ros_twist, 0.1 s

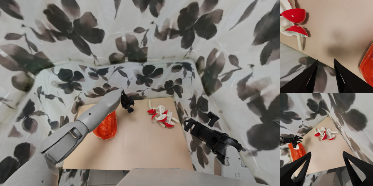R 318 -224 392, 57 8 -82, -39 -85 -36, 89. L 561 139 133, -2 -29 -96, -41 87 -26, 44. Base. Head 0 58. Camera 162 59 978, 54 0 -84, 0 -100 0

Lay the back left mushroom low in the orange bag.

right_twist: {linear: {x: 0.000, y: 0.000, z: 0.000}, angular: {x: 0.00, y: 0.00, z: 0.00}}
right_gripper: {position: 0.089}
left_twist: {linear: {x: 0.062, y: -0.132, z: 0.035}, angular: {x: -0.05, y: -0.24, z: -0.18}}
left_gripper: {position: 0.044}
cmd_vel: {linear: {x: 0.000, y: 0.000}, angular: {z: 0.00}}
head: {pan: 0.00, tilt: 0.00}
